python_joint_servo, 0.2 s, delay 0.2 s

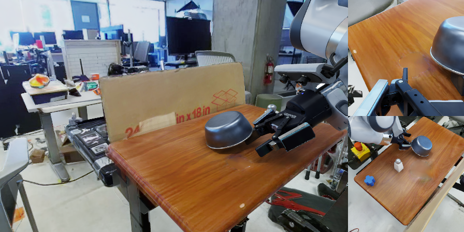R joints -1 28 -14 -134 92 120 29, 492 34 28, 38 73 -56, 85 -52 -11, 64. Camera 265 417 245, 76 -56 -34, -59 -81 0
arm.servo_j([-0.022, 0.488, -0.240, -2.345, 1.605, 2.097, 0.498])
arm.gripper.move(0.064)

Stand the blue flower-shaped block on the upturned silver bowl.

arm.servo_j([0.075, 0.158, -0.313, -2.428, 1.146, 2.278, 0.735])
